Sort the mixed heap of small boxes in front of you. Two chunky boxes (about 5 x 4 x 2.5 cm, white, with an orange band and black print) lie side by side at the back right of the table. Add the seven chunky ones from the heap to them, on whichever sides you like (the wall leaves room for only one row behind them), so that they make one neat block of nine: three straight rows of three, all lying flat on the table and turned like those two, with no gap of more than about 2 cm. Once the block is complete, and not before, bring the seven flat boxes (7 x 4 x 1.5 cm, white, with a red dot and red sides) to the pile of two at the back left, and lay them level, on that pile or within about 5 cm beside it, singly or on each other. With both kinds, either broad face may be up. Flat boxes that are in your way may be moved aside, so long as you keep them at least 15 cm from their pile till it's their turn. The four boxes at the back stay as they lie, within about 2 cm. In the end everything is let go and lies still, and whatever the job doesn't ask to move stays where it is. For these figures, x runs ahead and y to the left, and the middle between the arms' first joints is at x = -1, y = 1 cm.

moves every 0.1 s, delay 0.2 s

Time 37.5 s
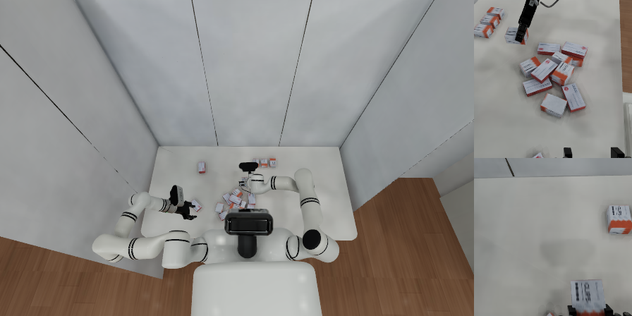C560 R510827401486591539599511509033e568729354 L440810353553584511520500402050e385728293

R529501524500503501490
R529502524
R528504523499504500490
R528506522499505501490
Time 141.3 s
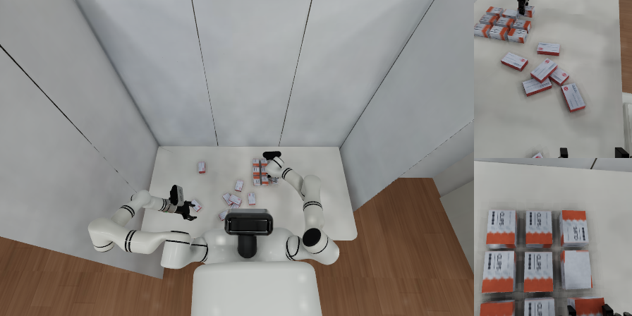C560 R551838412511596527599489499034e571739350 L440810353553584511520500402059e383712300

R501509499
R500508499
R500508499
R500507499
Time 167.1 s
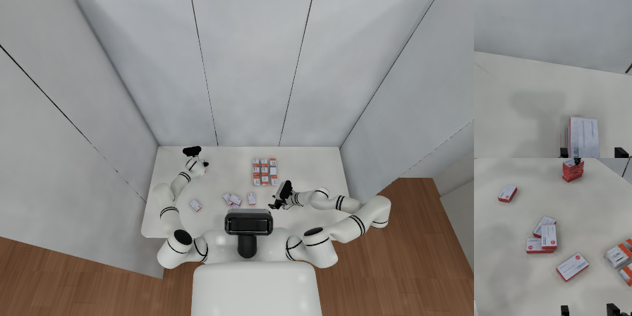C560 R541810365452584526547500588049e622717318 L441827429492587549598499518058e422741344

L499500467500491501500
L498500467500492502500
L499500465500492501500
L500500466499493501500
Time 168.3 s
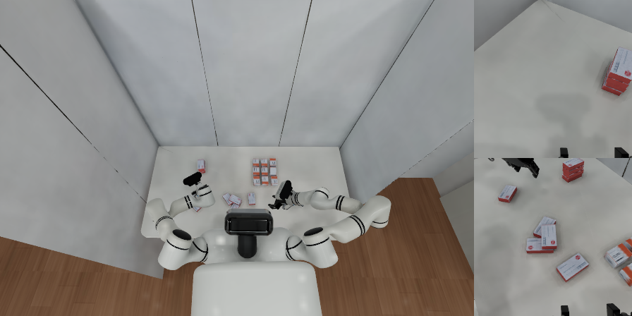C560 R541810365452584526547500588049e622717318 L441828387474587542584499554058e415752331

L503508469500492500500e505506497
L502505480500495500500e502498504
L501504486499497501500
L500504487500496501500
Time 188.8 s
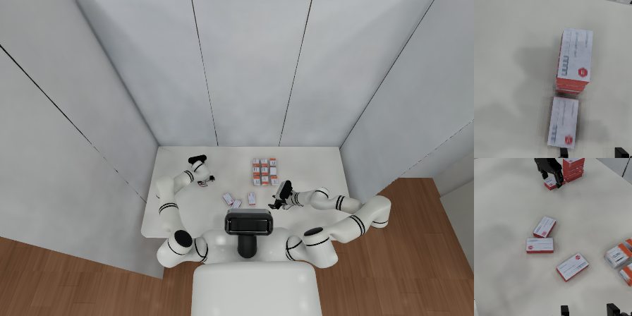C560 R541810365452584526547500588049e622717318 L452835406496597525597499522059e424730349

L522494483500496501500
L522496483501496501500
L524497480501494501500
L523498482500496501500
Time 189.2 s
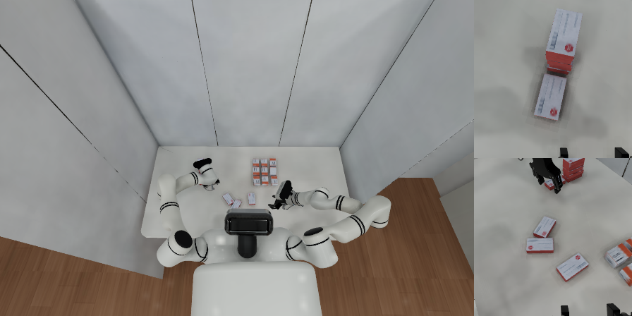C560 R541810365452584526547500588049e622717318 L460832399493597525594499533059e427729351

L522498483500496501500
L524498481500494501500
L524498482500496501500
L523499483500495501500
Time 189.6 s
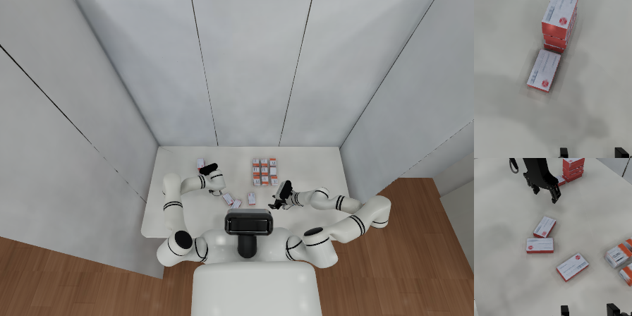C560 R541810365452584526547500588049e622717318 L470832390490597523591499541059e432730352

L523499482500494500500e519511500
L524499483500496500500e518511499
L513500490
L510500493501498501500
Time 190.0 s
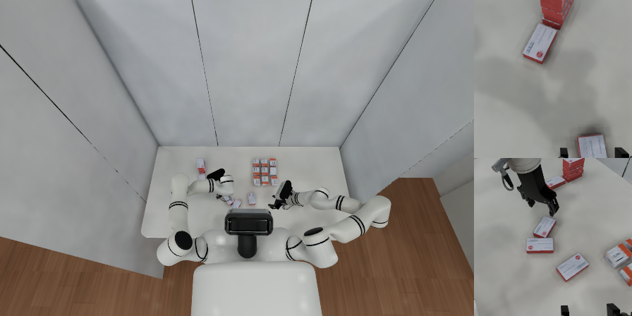C560 R541810365452584526547500588049e622717318 L479832382488597522587499548059e439733352

L510499493501496501500
L512499491500497500500
L508499494
L506500495500498500500
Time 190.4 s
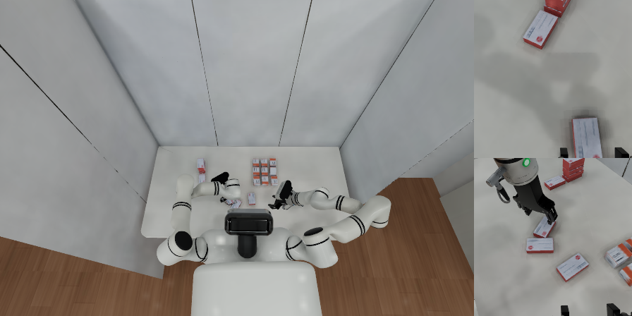C560 R541810365452584526547500588049e622717318 L483832378487597522585500552059e444735352

L506500496
L505499497
L505499498501499501500
L505499498501498501500
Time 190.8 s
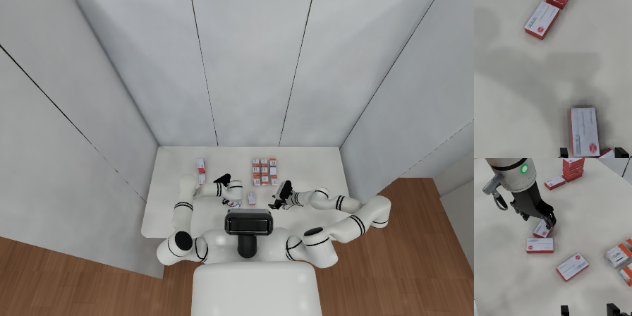C560 R541810365452584526547500588049e622717318 L485832376487597521584500554059e446736352

L505499498
L502499499
hold
L500499502
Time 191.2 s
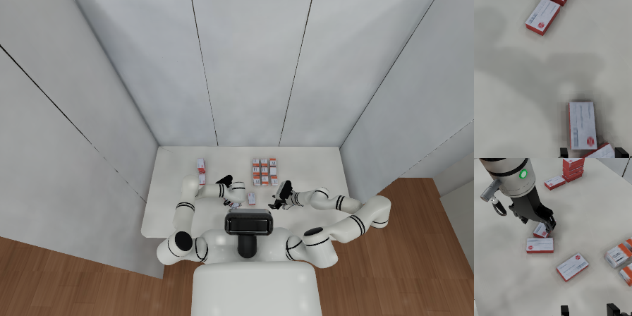C560 R541810365452584526547500588049e622717318 L487832375486597521583500555059e448736352

L500499502
hold
hold
hold
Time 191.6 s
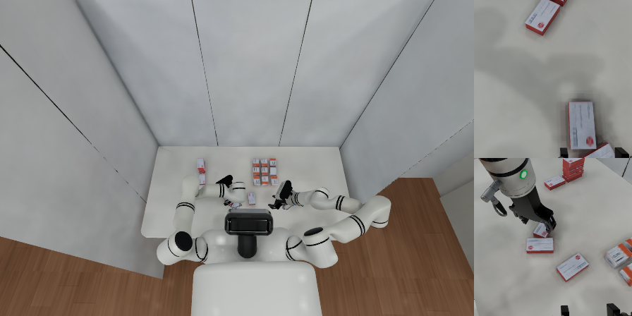C560 R541810365452584526547500588049e622717318 L487832375486597522583500555059e448736352

hold
L495509507
L490519514
L487524514
L490523512
L493520508
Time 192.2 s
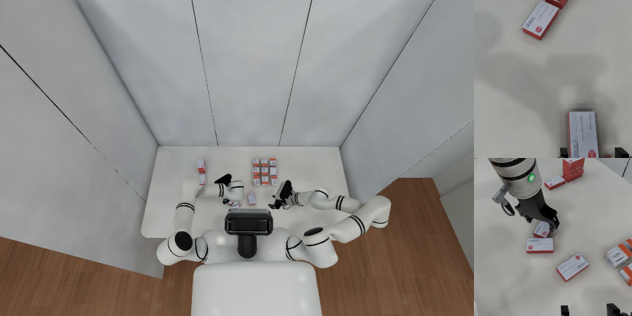C560 R541810365452584526547500588049e622717318 L484838380486596522583500555059e448738351

L496518505
L498513502
L499509501
L499505501500499499463
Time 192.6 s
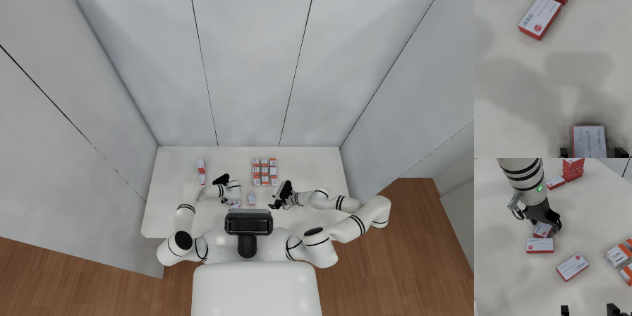C560 R541810365452584526547500588049e622717318 L482845383486596522583500555059e448741349

L499502500500499499463
L499501500500500500474
L499501500500500500486
L500501500500500500486
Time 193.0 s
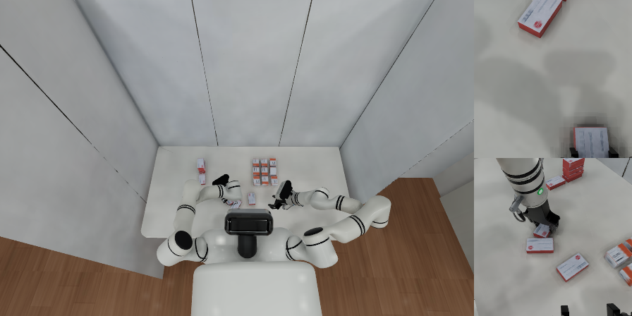C560 R541810365452584526547500588049e622717318 L482845383486597522583499556036e448742349

L500500500500500500486
L500495500
L500490500
L499483501
L499479501
L499486501
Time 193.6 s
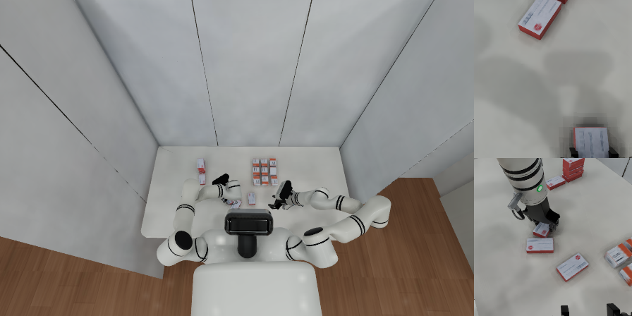C560 R541810365452584526547500588049e622717318 L482841383486597522583499555036e447740350

L499495501
hold
hold
L489493508500503500490
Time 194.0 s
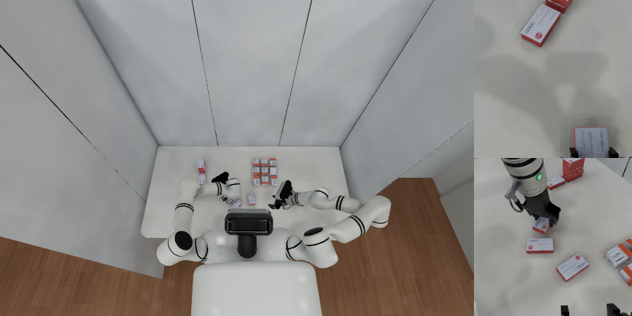C560 R541810365452584526547500588049e622717318 L482839383486597522583499555036e444737351

L478487516500507500490
L471485522500507500490
L483492512500504500490
L483494513500504499490
L479494517499508499490
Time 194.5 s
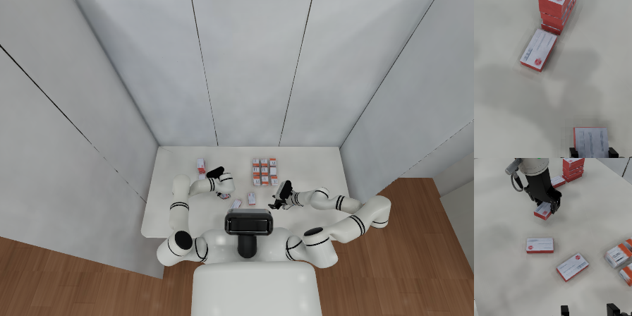C560 R541810365452584526547500588049e622717318 L473834390488597523589500546036e436733352

L468491524500508500490
L482495513500504500490
L482499513500503500490
L478500517500507499490
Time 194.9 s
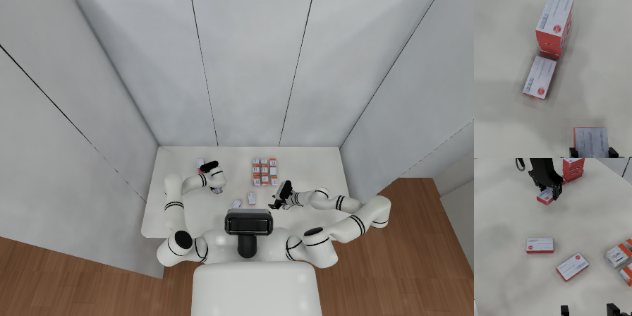C560 R541810365452584526547500588049e622717318 L465831397490597524593500538036e431731351

L468499523500507500490
L481500513500503500490
L484500513500503499490
L479501518500508499490
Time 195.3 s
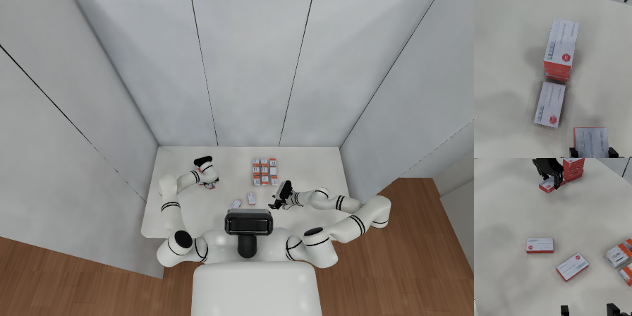C560 R541810365452584526547500588049e622717318 L456831404493597524596501527036e426730350

L468500523500508500490
L472505520500508499490
L477507517500507499490
L482509512499506499490
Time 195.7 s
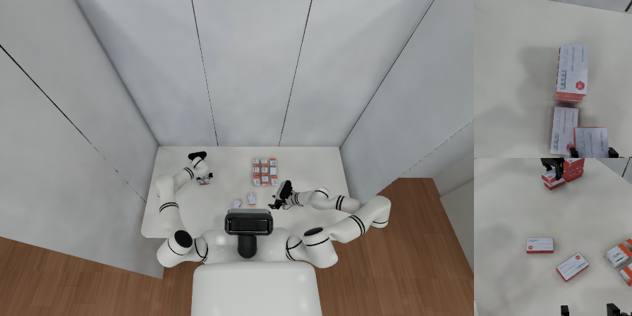C560 R541810365452584526547500588049e622717318 L445832413496597525599501513036e425731350

L491506509500504499490
L498509504
L502512500
L502513498
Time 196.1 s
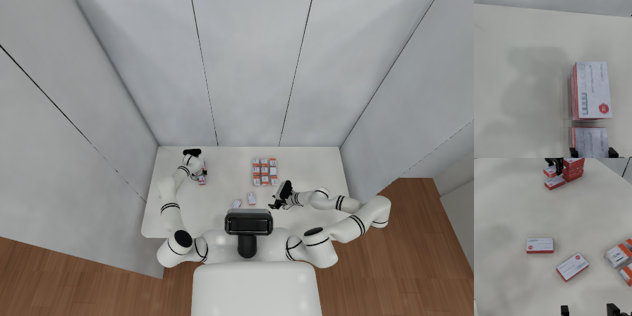C560 R541810365452584526547500588049e622717318 L441835417497597525600501508036e426733349

L502511499
L502509500
L502507500
L501504500
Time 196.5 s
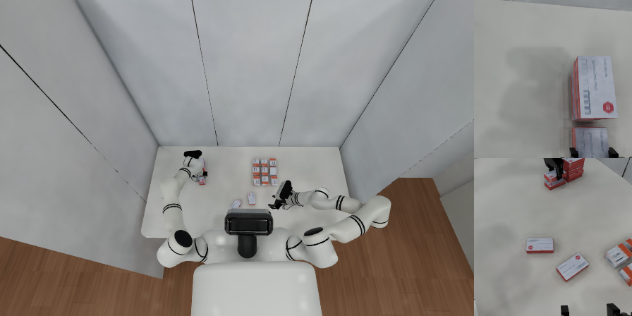C560 R541810365452584526547500588049e622717318 L441839416497597525600501508036e429736349

L502504500
L501506500
L502507500
L502504500
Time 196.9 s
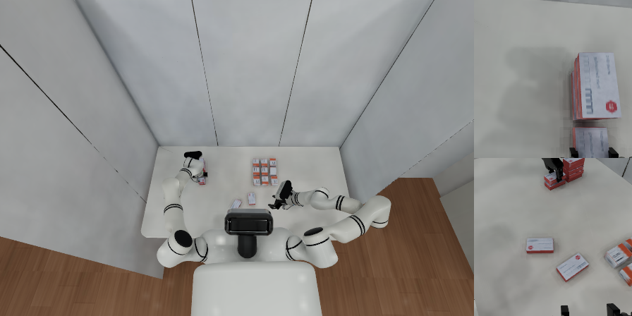C560 R541810365452584526547500588049e622717318 L441841416497597525600501508036e430737349

L502501500
hold
hold
hold
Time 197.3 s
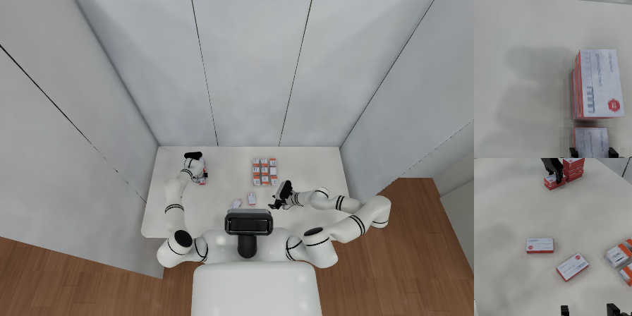C560 R541810365452584526547500588049e622717318 L441842416498597525600500508036e431738349

hold
L501500500500500499515
L501500500500500499515
L499500500500500500512
hold
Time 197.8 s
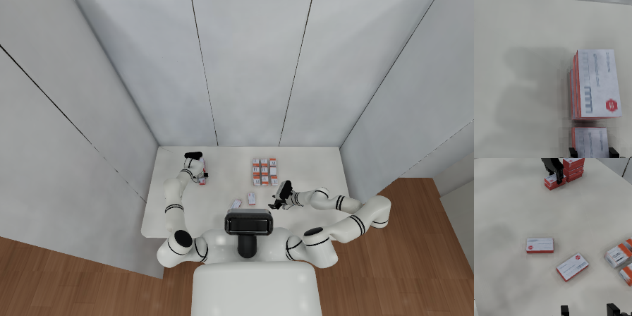C560 R541810365452584526547500588049e622717318 L442842416498597525600500508047e431738349

hold
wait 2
L500492500
L500484500
L506481493500503500510
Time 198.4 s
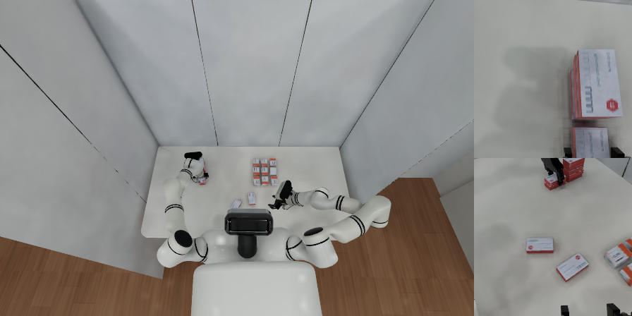C560 R541810365452584526547500588049e622717318 L442841416498597525600500508050e429736349

L512482485499507500510
L517485478499510501507
L518486477500510501500
L519488477500509501500
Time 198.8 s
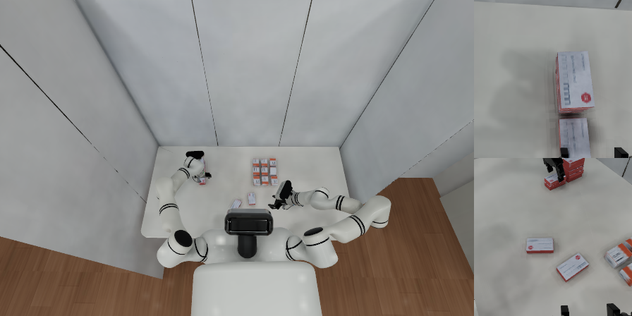C560 R541810365452584526547500588049e622717318 L448833410501597525600499498059e422731348

L519492477500508501500
L522495475500509500500
L523497473500508500500
L522498474500507501500
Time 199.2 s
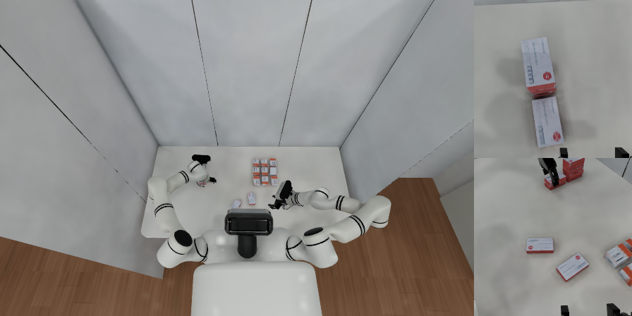C560 R541810365452584526547500588049e622717318 L457829400504597525599499486059e417728347

L524499474499508501500
L524499475500508500500
L526500474500508500500
L525502473500509501500
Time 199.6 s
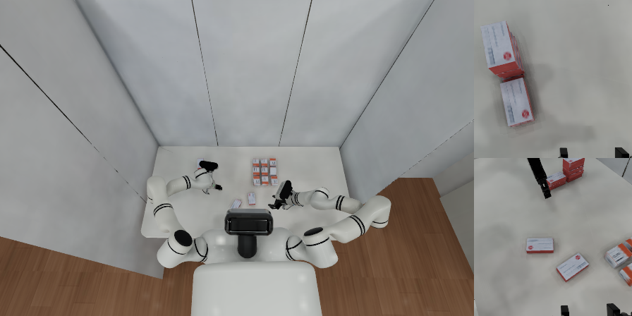C560 R541810365452584526547500588049e622717318 L465829391506597525597499477059e417727347

L526501473500509501500
L527501474500509500500e508512501
L526502474500509500500e509514500
L524504475500507500500
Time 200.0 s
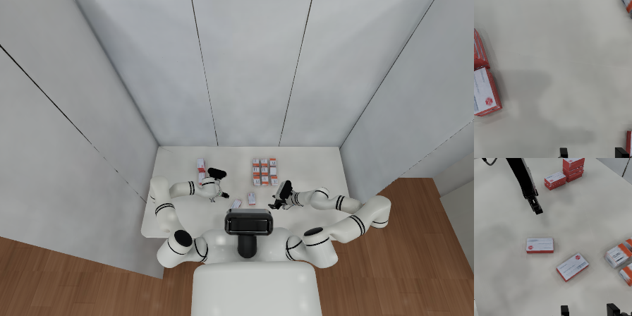C560 R541810365452584526547500588049e622717318 L475829380509597524594500466059e420730348

L515503484500505500500
L513502488500505500500
L512502488500504500500
L513502486499504500500
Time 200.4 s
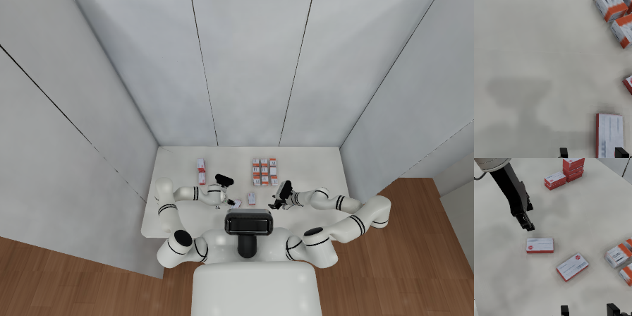C560 R541810365452584526547500588049e622717318 L482830373511597524591500458059e423733348

L510502490500504501500
L508502492500503500500
L507501493500503500500
L505501495
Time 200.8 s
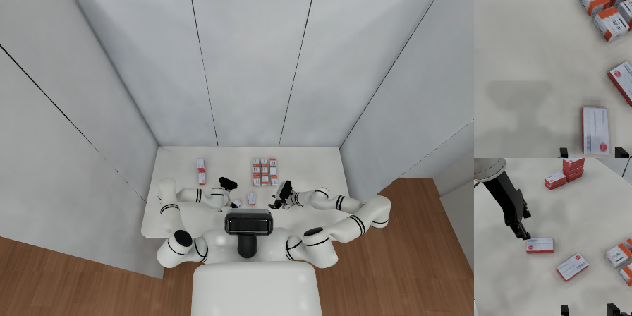C560 R541810365452584526547500588049e622717318 L486831368512597523589500454059e425735348

L505501494
L505501495500502500500
L505501495
L505500496
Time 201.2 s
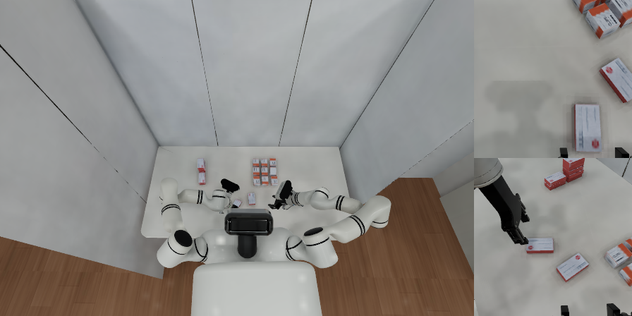C560 R541810365452584526547500588049e622717318 L488832366512597522588500452059e426736348

L504500497
hold
hold
hold
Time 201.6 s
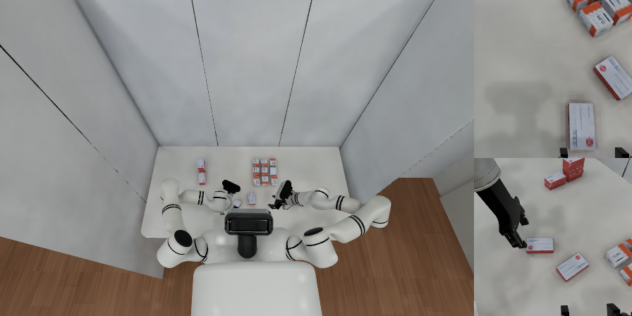C560 R541810365452584526547500588049e622717318 L489832365513597522587499451059e428737348

hold
L504510507
L508520515
L510522516500501500500
L510521513
L508519508e508515495
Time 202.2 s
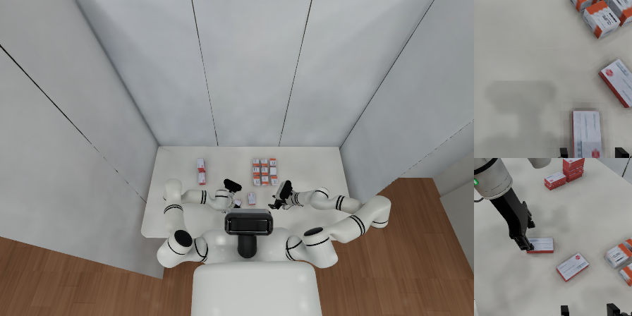C560 R541810365452584526547500588049e622717318 L491838370512597523587501451059e430739348

L506516504e506515493
L504512502
L503508502
L503504500500500499462
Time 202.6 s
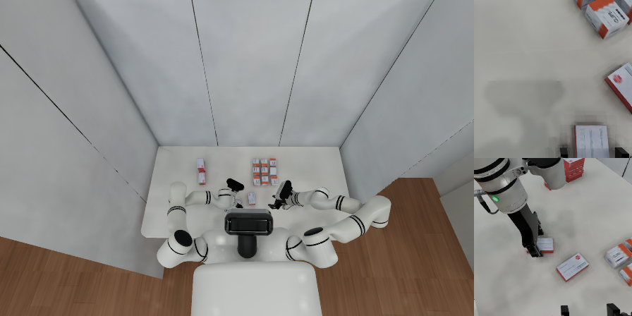C560 R541810365452584526547500588049e622717318 L493845373512597522587501451059e434743347

L501501499500500499462
L501500499500500499473
L500500500500500500489
L500500500500500500491
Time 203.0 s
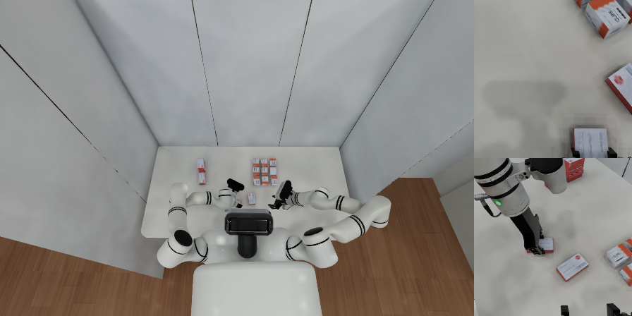C560 R541810365452584526547500588049e622717318 L493845373513597523587500451031e434744346

L500500500500500500491
L500500500499500500491
L500495500
L500490500
L500483501
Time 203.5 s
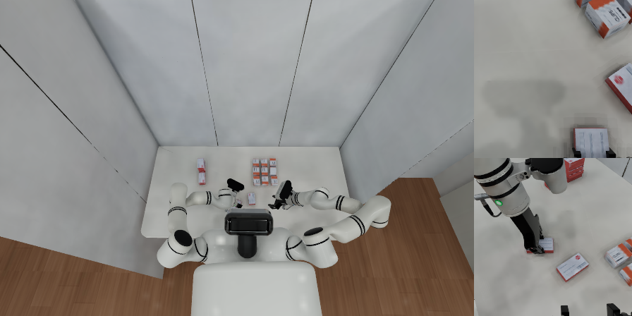C560 R541810365452584526547500588049e622717318 L493845373513597522587500450031e434744347

L500479501
L500486501
L499495501e498501499
hold
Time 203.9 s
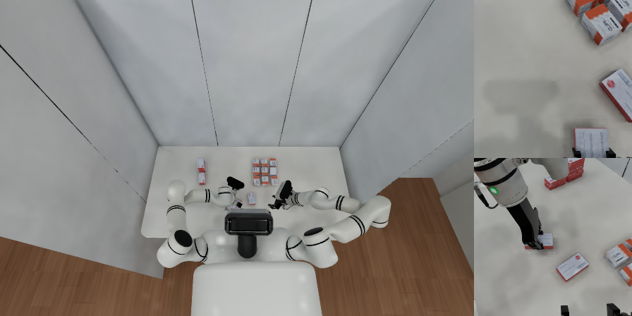C560 R541810365452584526547500588049e622717318 L494839373513597522587500450030e433741348

hold
hold
hold
L490493508500497500490
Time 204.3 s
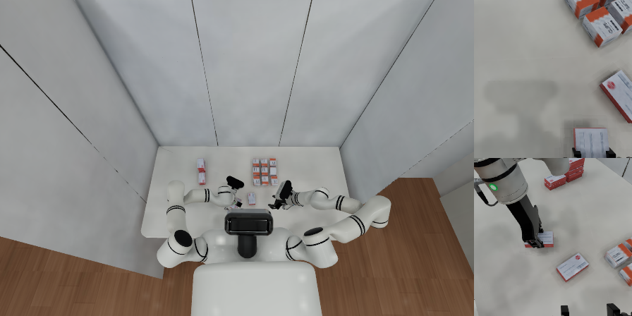C560 R541810365452584526547500588049e622717318 L493838374513597522587499451030e431740348

L479487516500493500490
L471483522501490500490
L481489514500493500490
L480492514500493500490
L475492518500492500490
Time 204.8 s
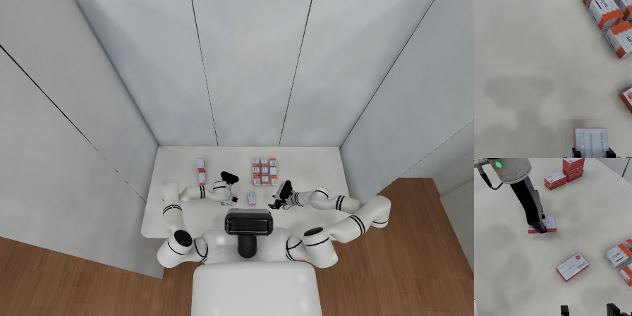C560 R541810365452584526547500588049e622717318 L486833380511597524591500459030e427737348

L469490524500491501490
L480493516500494500490
L481496516500494500490
L476498519500492499490
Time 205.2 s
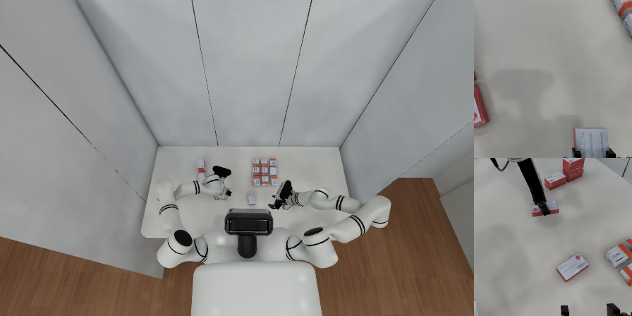C560 R541810365452584526547500588049e622717318 L476830387508597525595500469031e423734347

L469497524500490500490e490500495
L479499515500494500490
L480500514500494500490
L475500518500494500490
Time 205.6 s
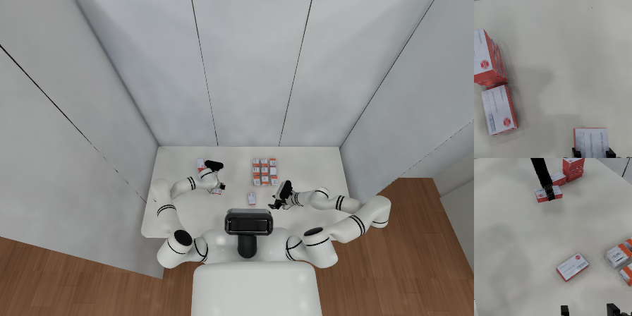C560 R541810365452584526547500588049e622717318 L467829395505597525598500478030e420733346

L469499524500492500490
L480499515500494499490
L481499516500494499490
L477499520500492499490
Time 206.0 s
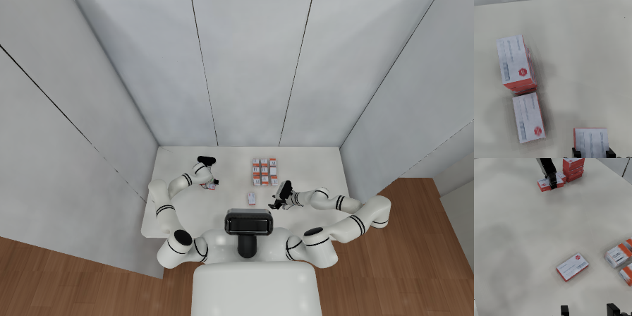C560 R541810365452584526547500588049e622717318 L457829403503597525599500487030e419733346

L471498524501490500490
L484498516501494500490
L484501515500493499490
L483504516500492499490
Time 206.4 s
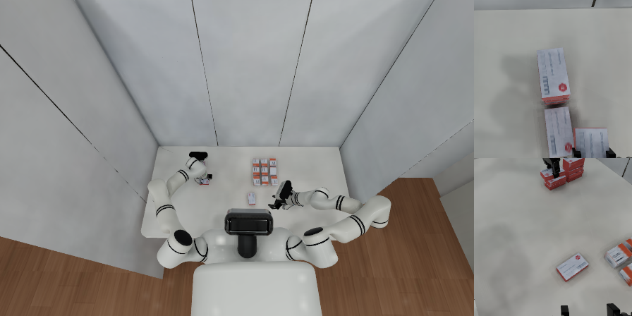C560 R541810365452584526547500588049e622717318 L448829410500597526600501497030e420733347

L481504517501491500490
L490503512500494499490
L497506507
L502510502
